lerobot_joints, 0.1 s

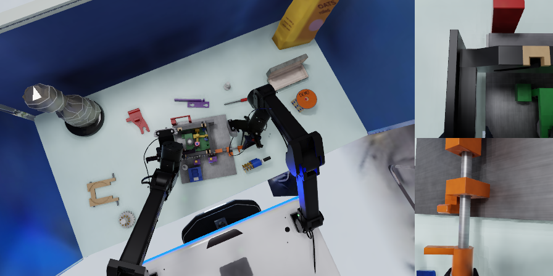R joints 0 139 106 -92 -34 -80, 337 -207 24, -47 56 -68, 75 -16 -64, 14. L joints -33 116 84 -24 -13 -19, 437 49 59, 55 -12 -83, -21 -98 0, 22. Camera 284 -35 968, 14 -6 -99, -37 -93 0
{"right_j1.pos": 0.4, "right_j2.pos": 138.9, "right_j3.pos": 106.0, "right_j4.pos": -91.8, "right_j5.pos": -34.2, "right_j6.pos": -80.0, "right_grip.pos": 15, "left_j1.pos": -33.4, "left_j2.pos": 115.9, "left_j3.pos": 83.5, "left_j4.pos": -24.4, "left_j5.pos": -12.9, "left_j6.pos": -19.3, "left_grip.pos": 25}

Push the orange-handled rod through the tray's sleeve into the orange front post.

{"right_j1.pos": 1.3, "right_j2.pos": 140.4, "right_j3.pos": 108.1, "right_j4.pos": -93.3, "right_j5.pos": -34.7, "right_j6.pos": -79.1, "right_grip.pos": 0, "left_j1.pos": -33.4, "left_j2.pos": 115.9, "left_j3.pos": 83.7, "left_j4.pos": -24.4, "left_j5.pos": -12.4, "left_j6.pos": -19.3, "left_grip.pos": 24}
